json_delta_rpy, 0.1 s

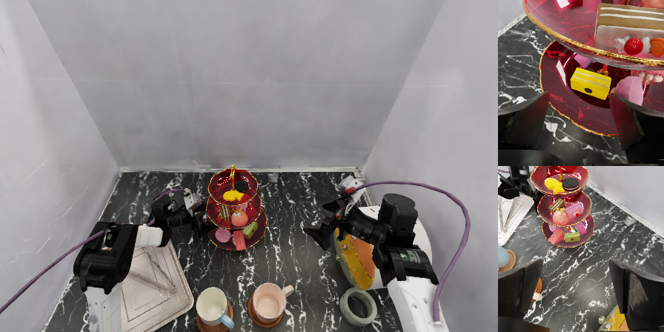R 315 -215 295, 66 71 -24, 74 -68 0, 93. L 471 106 54, 37 -92 -15, -93 -37 2, 82. Camera -52 -33 857, 70 0 -71, 0 -100 0

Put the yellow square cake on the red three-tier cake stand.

{"left": {"position": {"x": 0.7, "y": 1.1, "z": 0.2}}}
